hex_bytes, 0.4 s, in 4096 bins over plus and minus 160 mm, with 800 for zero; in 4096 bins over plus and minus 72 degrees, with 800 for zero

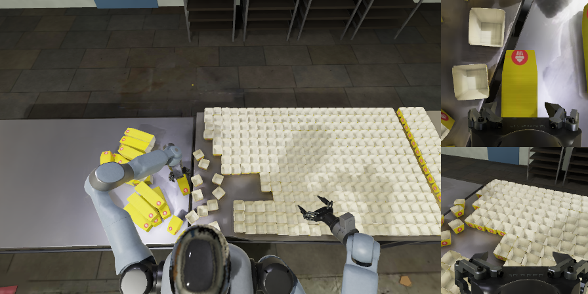R 394 1034 310, -33 59 74, 92 0 40, 103. L -235 1279 512, 1 100 -1, -93 0 -37, 80. Camera 1328, 0 87 50, 100 0 0

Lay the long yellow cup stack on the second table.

8008008008008008000008017F9801803804800810
